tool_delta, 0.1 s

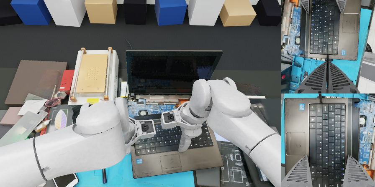R 142 709 204, -8 100 -1, -13 0 99, 119. L -50 659 154, 4 100 8, 17 7 -98, 2. Camera 752, 0 88 48, 100 0 0

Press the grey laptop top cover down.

R500500500500500500499 L498502506499500500498
